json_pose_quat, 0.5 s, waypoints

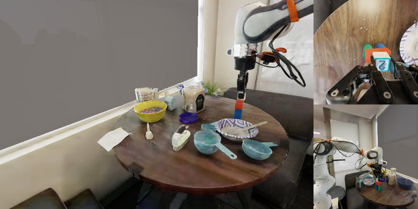R 510 -115 120, -3 1 -100, -18 98 1, 30. Camera 302 599 374, 68 -63 -38, -70 -70 -9
{"arm": {"position": [0.510, -0.115, 0.120], "rotation": [0.016, 0.090, -0.996, -0.004], "gripper": 0.030}}

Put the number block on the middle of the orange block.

{"arm": {"position": [0.515, -0.114, 0.116], "rotation": [0.003, 0.104, -0.995, -0.001], "gripper": 0.000}}
